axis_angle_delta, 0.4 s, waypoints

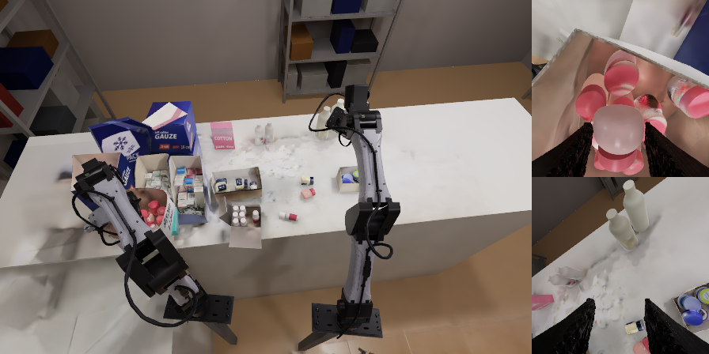R 556 -178 283, 69 7 -72, -29 -89 -35, 46. L 185 424 195, 4 4 -100, 85 53 5, 48. Camera -150 14 967, 57 4 -82, 8 -100 1

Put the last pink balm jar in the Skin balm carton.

right position: 0.0 0.0 0.0; gripper: 4.5
left position: 0.2 -1.0 7.1; rotation: 0.62 -0.61 -0.48 13.6; gripper: 4.7
